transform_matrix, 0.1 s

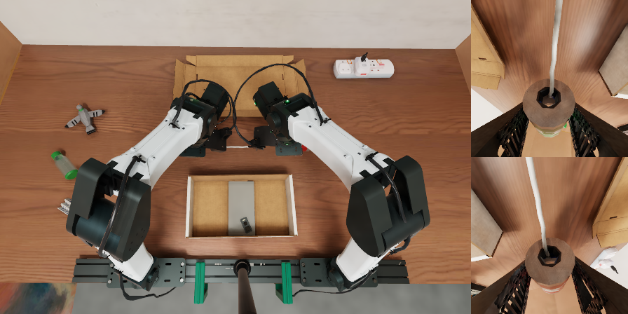R 349 -137 95, 17 -29 -94, 98 1 18, 53. L 345 158 94, 17 31 -94, -98 -1 -18, 52. Camera 65 30 790, 32 -1 -95, 0 -100 1
right matrix: 0.040 0.984 0.174 0.349 0.957 0.012 -0.289 -0.137 -0.286 0.178 -0.942 0.095; gripper: 0.053
left matrix: 0.063 -0.984 0.169 0.345 -0.950 -0.007 0.311 0.158 -0.305 -0.180 -0.935 0.094; gripper: 0.052

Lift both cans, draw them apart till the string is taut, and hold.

right matrix: 0.049 0.979 0.200 0.355 0.952 0.015 -0.305 -0.137 -0.302 0.205 -0.931 0.098; gripper: 0.040
left matrix: 0.073 -0.979 0.189 0.349 -0.949 -0.010 0.314 0.156 -0.305 -0.202 -0.931 0.094; gripper: 0.040
